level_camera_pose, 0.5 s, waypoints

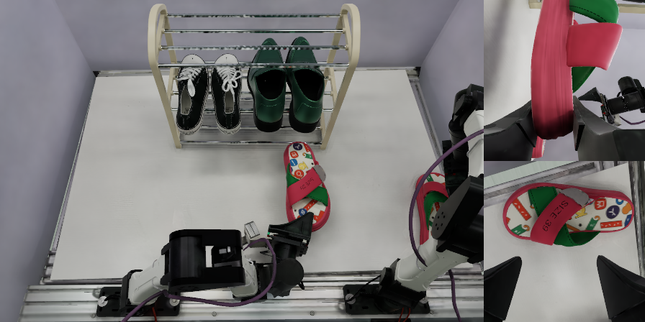R 512 783 401, 48 86 -20, -25 -8 -96, 88. L 155 860 327, 25 6 97, -1 -100 7, 30. Camera 952, -1 87 50, 100 1 0
R628696350548586480475492404088 L539715332525506597499400507030

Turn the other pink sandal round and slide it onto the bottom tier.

R634699351550583476452503412088 L539715332525506597499400507000
